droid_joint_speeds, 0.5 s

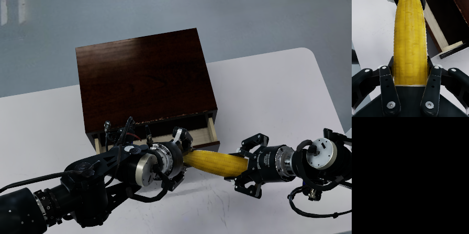R joints 106 -62 -28 115 83 -25 -16, 334 -140 241, 29 53 -80, 91 -40 7, 52. L joints -109 16 12 -89 -57 26 30, 374 -49 257, 23 -48 -85, 80 -40 45, 33. Camera 98 40 1155, 39 -8 -92, -20 -98 0

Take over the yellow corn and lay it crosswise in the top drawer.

[0.00, 0.00, 0.00, 0.00, 0.00, 0.01, 0.00, 0.13, 0.00, 0.00, 0.00, 0.01, 0.00, 0.00, 0.00, 1.00]
